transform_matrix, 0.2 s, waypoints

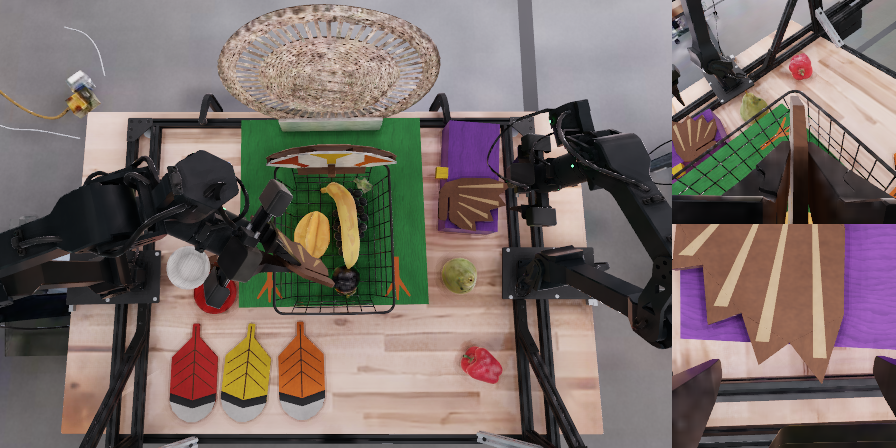R 180 -388 121, 0 22 -98, 100 -1 -1, 79. L 16 58 369, -35 -75 -56, -78 57 -26, 6. Camera -2 -3 920, 13 -1 -99, 0 -100 1
right matrix: 0.010 1.000 -0.003 0.180 0.975 -0.010 0.222 -0.388 0.222 -0.005 -0.975 0.121; gripper: 0.079
left matrix: -0.513 -0.783 -0.353 0.016 -0.349 0.565 -0.748 0.058 0.784 -0.260 -0.563 0.369; gripper: 0.006

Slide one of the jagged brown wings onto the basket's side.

right matrix: 0.009 1.000 -0.003 0.180 0.975 -0.008 0.222 -0.388 0.222 -0.005 -0.975 0.121; gripper: 0.080
left matrix: -0.373 -0.898 -0.233 0.037 -0.575 0.421 -0.701 0.102 0.728 -0.128 -0.673 0.361; gripper: 0.000
